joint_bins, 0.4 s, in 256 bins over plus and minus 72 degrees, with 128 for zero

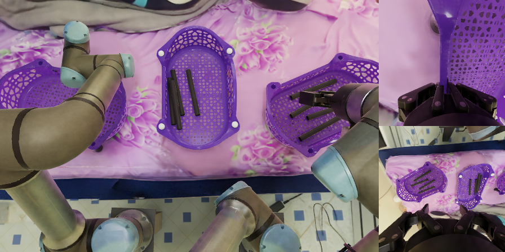R joints 44 -127 112 -95 -71 -41, 369 -294 430, 45 1 -89, 1 100 2, 88. L joints 93 -58 101 -131 -71 -75, 586 489 34, -6 33 -94, -98 17 13, 5. Camera 121 13 1039, 26 2 -96, 3 -100 -2

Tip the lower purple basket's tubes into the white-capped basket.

128 128 128 128 128 128 255 128 128 128 128 128 128 2
